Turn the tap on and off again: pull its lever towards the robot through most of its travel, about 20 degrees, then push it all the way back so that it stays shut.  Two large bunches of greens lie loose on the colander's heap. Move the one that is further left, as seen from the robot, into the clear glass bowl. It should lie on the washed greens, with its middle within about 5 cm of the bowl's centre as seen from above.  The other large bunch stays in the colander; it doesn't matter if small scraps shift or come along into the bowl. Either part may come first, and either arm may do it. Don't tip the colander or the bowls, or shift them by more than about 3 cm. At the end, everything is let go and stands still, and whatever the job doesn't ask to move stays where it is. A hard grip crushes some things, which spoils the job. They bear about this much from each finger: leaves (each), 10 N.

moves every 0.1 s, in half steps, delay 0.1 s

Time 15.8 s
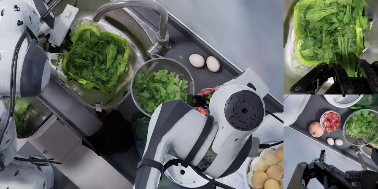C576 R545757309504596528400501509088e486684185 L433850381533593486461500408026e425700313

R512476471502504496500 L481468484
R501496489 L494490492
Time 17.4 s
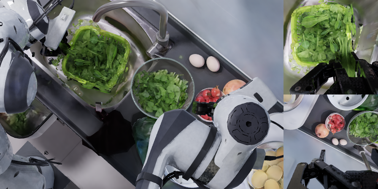C576 R547753304507596528401503512088e484685181 L434840374533593486461500408026e420693303

L531466453
L532466455
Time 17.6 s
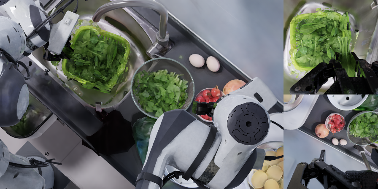C576 R547753304507596528401503512088e484685181 L438837368533593486461500408026e418690296

L534464453
L532464455
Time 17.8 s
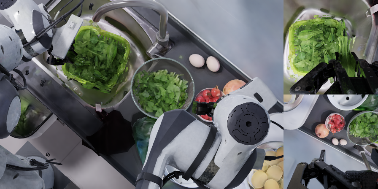C576 R547753304507596528401503512088e484685181 L442833364533593486461500408026e415687290

L534464453
L534466453
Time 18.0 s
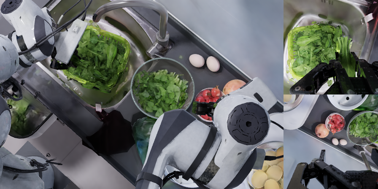C576 R547753304507596528401503512088e484685181 L446829359533593486461500408026e412686284

L536468456
L539468459
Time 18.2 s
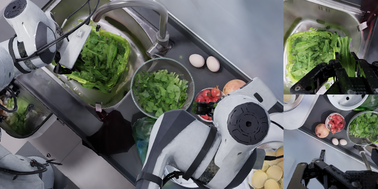C576 R547753304507596528401503512088e484685181 L450825354533593486461500408026e408684278

L544470463
L547472460
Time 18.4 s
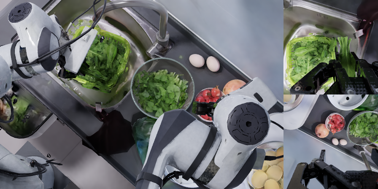C576 R547753304507596528401503512088e484685181 L454822350533593486461500408026e406684273

L551474465
L554476468
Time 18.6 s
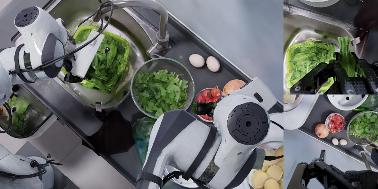C576 R547753304507596528401503512088e484685181 L460819346533593486461500408026e404684269

L558480475
L562484477
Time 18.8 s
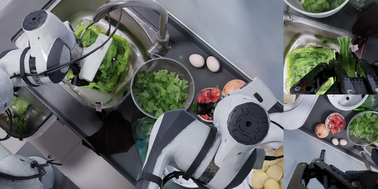C576 R547753304507596528401503512088e484685181 L465817342533593486461500408026e403684267

L565488484
L567490486
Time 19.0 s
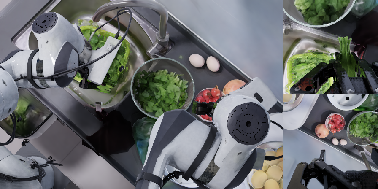C576 R547753304507596528401503512088e484685181 L472815340533593486460500408026e403684267

L567496493
L570498496
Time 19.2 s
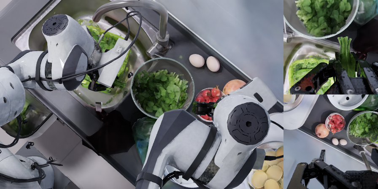C576 R547753304507596528401503512088e484685181 L479814338533593486460500408026e405684267

L570500499
L570500499
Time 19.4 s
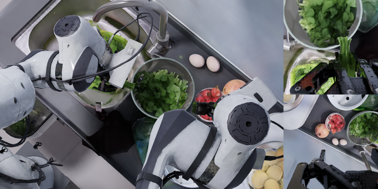C576 R547753304507596528401503512088e484685181 L486814337533593486460500408026e408684269

L570500499
L571500500
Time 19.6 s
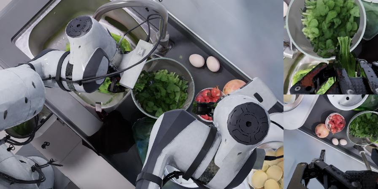C576 R547753304507596528401503512088e484685181 L493814337533593486460500408026e412684272

L568502500
L565502500
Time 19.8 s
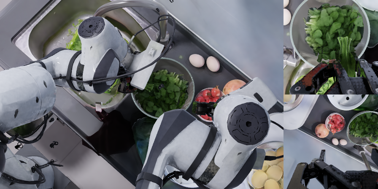C576 R547753304507596528401503512088e484685181 L500814337533593486460500408026e416684274

L560502499
L557502499
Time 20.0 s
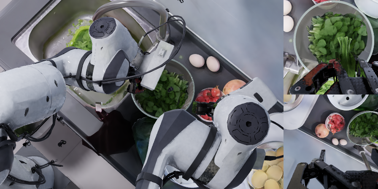C576 R547753304507596528401503512088e484685181 L506814336533593486460500408026e419685276

L548510501
L544520500
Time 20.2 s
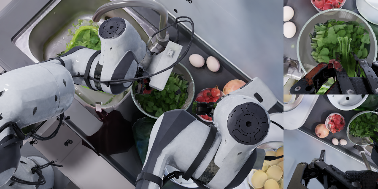C576 R547753304507596528401503512088e484685181 L512814336533593486461500408026e422685278

L530532501
L520536502
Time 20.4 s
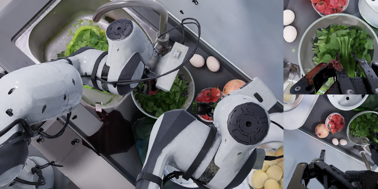C576 R547753304507596528401503512088e484685181 L516816336533593486461500408026e426686280

L508536504
L505530503
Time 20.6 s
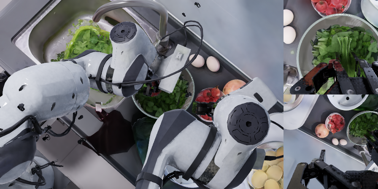C576 R547753304507596528401503512088e484685181 L517820336533594486461500408026e429687282

L506518500
L506514500
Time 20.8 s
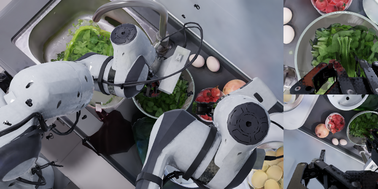C576 R547753304507596528401503512088e484685181 L517823336533594486461500408026e430688283

L504516502
L503520503
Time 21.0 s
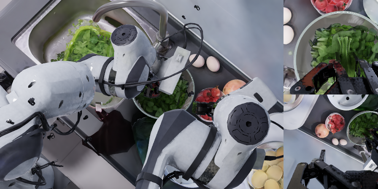C576 R547753304507596528401503512088e484685181 L517824336533593486461500408026e431688283

L504514502
L506510500
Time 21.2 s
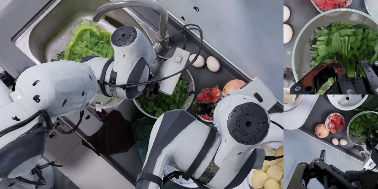C576 R547753304507596528401503512088e484685181 L517826336533594486461500408026e432689284

L503512500
L501518502
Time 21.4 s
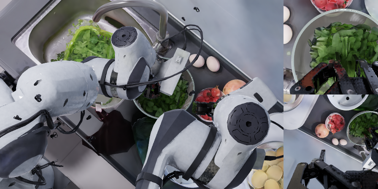C576 R547753304507596528401503512088e484685181 L517827336533593486461500408026e433689285

L504512502
L504504502
